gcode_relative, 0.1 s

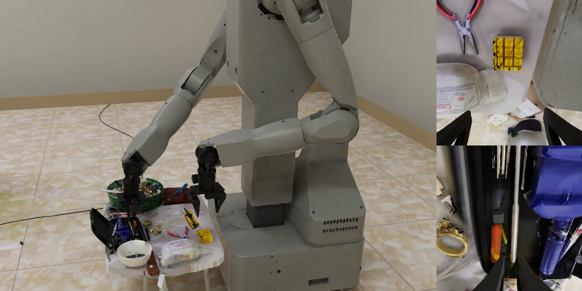R 511 -22 38, 6 -6 -100, 99 13 5, 11. L 259 159 126, 0 0 -100, -99 -16 0, 69. Base. Camera 554 1694 937, -20 -92 -34, -98 21 0

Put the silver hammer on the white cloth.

T1 G91 G1 X0.6 Y3.4 Z-2.6 A-0.1 B0.1 C0.0 S12.0
T2 G91 G1 X0.0 Y0.0 Z0.0 A0.0 B0.0 C0.0 S70.1
